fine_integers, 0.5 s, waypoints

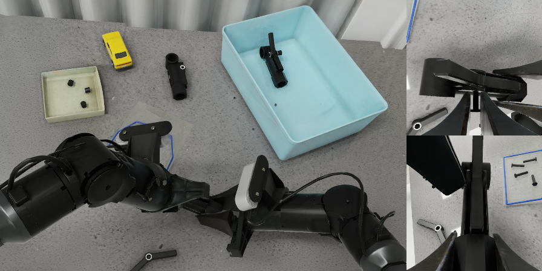R 218 -87 97, 18 83 -53, 90 -35 -24, 30. L 223 -25 137, 17 -46 -87, -12 -88 45, 7. Camera 0 -3 714, 50 -10 -86, -2 -99 11
21753,-8706,9720,-19457,-11483,-8523,2996,22311,-2482,13665,26485,-1112,2641,665

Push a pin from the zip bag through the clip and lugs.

20651,-8115,10171,-18898,-11961,-8344,0,20901,-1783,14079,26424,-961,2941,0
